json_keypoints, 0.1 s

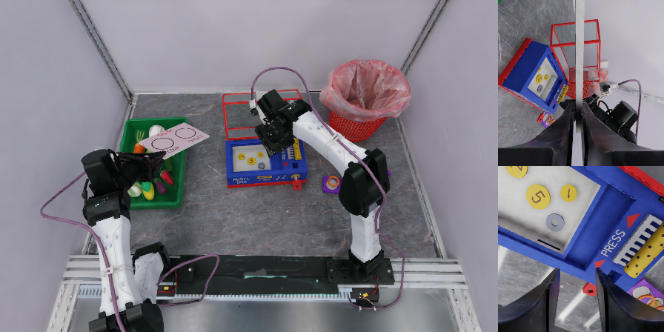R 352 -49 144, 28 21 -94, 55 -83 -1, 36. L 263 279 268, 88 -22 -42, 40 -11 91, 6. Camera -159 7 949, 49 3 -87, 1 -100 -3
{"right": {"points": [317.6, -73.2, 256.2, 336.3, -25.4, 144.3, 367.1, -71.8, 143.4]}, "left": {"points": [157.2, 305.2, 318.6, 268.3, 277.8, 280.0, 257.8, 280.6, 256.6]}}

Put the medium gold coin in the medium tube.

{"right": {"points": [329.8, -36.4, 261.0, 359.7, 16.1, 153.6, 389.0, -31.4, 153.1]}, "left": {"points": [157.1, 305.1, 318.9, 266.9, 278.0, 277.6, 258.8, 280.2, 259.5]}}
